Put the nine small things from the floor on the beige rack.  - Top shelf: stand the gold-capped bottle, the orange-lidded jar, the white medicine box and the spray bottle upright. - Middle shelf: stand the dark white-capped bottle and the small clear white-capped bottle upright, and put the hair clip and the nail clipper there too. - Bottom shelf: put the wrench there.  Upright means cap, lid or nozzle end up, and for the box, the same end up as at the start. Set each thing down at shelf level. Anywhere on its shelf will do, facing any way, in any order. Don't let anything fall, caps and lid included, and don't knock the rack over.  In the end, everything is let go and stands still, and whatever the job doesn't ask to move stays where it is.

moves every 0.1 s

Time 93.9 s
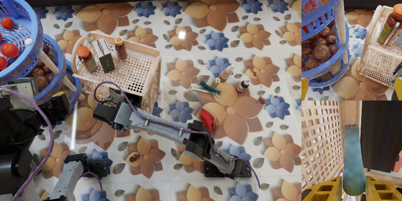C571 R488698334528533590508406532022 L423647304492556582599498511093

R492514502490498505500 L496500500
R492511500492498505500 L496500500
R494507499495498503500 L495500500500497501500
R497504499497499502500 L495500500500497501500
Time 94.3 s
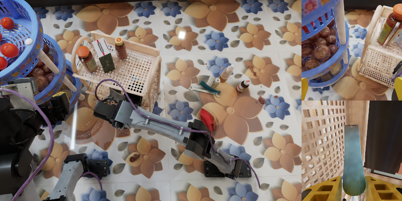C571 R488700334528537589509407536022 L423647304492556582599498511093

R497504499497499502500 L495500500499497501500
R497504499497499502500 L496500500
R496504499497499502500 L496500500
R496504499497499502500 L495500500500497501500
R496504499497499502500 L495500500499497501500
R496504500497499502500 L495500500499497501500
R496504499497499502500 L496500500
R496504499497499502500 L496500500
R496504499497499502500 L495500500499497501500
R496504499497499502500 L495500500499497501500
R496503499497499502500 L495500500500497501500
R496503500498499502500 L495500500499497501500
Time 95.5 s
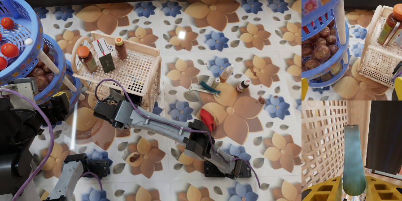C571 R487700334528538588510408537022 L423647304492556582599498511093

R497502500 L496500500
R497501500 L496500500
R498501500 L495500500499497501500
R498501500 L495500500499497501500
R498501500 L495500500499497501500
R498501500 L496500500
R498501500 L496500500
R498501500 L495500500500497501500
